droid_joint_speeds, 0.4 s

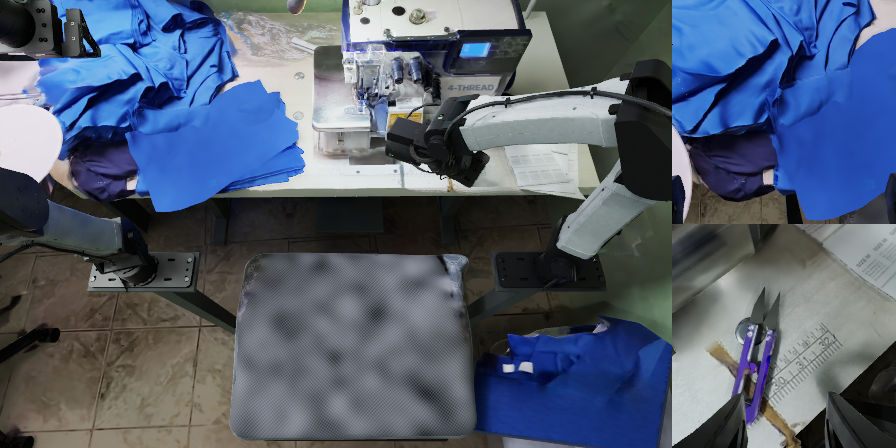R joints 61 97 59 -63 38 102, 211 -239 71, 47 -43 -77, -62 -78 6, 41. L joints 14 77 97 -84 7 11, 271 445 298, 46 -1 -89, 2 -100 2, 98. Camera -218 8 748, 39 1 -92, 0 -100 -1

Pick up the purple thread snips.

[0.03, 0.14, 0.07, 0.01, 0.00, 0.11, 0.58, 0.00, 0.00, 0.00, 0.00, 0.00, 0.00, 0.00]
